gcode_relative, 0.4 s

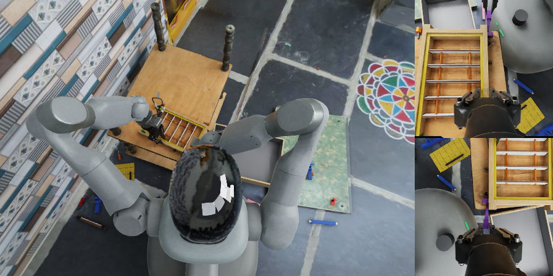R 275 31 385, 3 12 -99, 95 -32 -1, 13. L 366 237 377, -9 -23 -97, -94 33 1, 20. Camera -41 0 1533, 36 2 -93, 9 -100 2

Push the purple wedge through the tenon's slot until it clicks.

T1 G91 G1 X0.2 Y0.1 Z-0.3 A0.1 B0.0 C0.0 S0.0
T2 G91 G1 X0.1 Y-0.4 Z0.2 A0.0 B0.0 C0.0 S0.0
